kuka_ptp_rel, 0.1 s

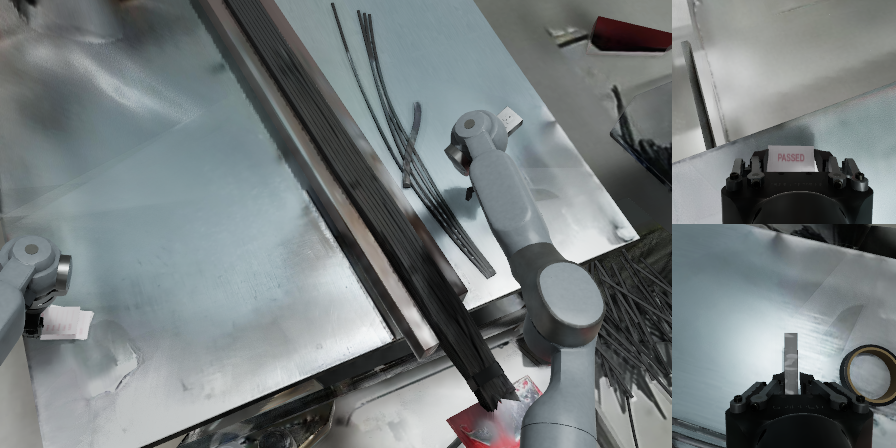R joints -167 -76 118 24 149 -22 67, 752 -347 53, 24 -31 -92, -79 -61 0, 18. L joints 158 19 -98 -81 -166 -19 -74, 458 587 48, 0 39 -92, 100 0 0, 55. Camera 111 4 1197, 43 -1 -90, -3 -100 0

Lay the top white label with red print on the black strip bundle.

R: PTP_REL {A1 -0.04, A2 -0.13, A3 -0.02, A4 -0.28, A5 -0.02, A6 -0.11, A7 -0.10}
R: GRIP(13.1)
L: PTP_REL {A1 0.05, A2 0.07, A3 0.00, A4 0.05, A5 -0.04, A6 -0.06, A7 0.03}
L: GRIP(49.6)
